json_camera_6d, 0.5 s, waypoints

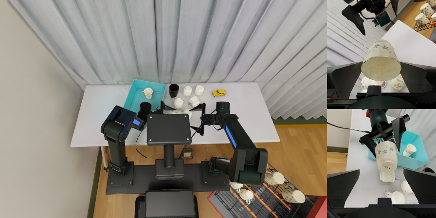R 146 52 831, -80 0 60, 13 -98 18, 82. L 63 37 884, 97 -2 23, -6 94 34, 65. Camera 993, 0 -47 -88
{"right": {"position": [0.146, 0.052, 0.831], "rotation": [-0.581, -0.218, -0.784, 0.128, -0.976, 0.176], "gripper": 0.082}, "left": {"position": [0.063, 0.037, 0.884], "rotation": [0.221, 0.349, -0.911, -0.059, 0.937, 0.345], "gripper": 0.065}}

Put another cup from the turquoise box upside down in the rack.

{"right": {"position": [0.143, 0.045, 0.833], "rotation": [-0.590, -0.187, -0.785, 0.129, -0.982, 0.136], "gripper": 0.083}, "left": {"position": [0.066, 0.041, 0.876], "rotation": [0.195, 0.364, -0.911, -0.059, 0.931, 0.360], "gripper": 0.023}}
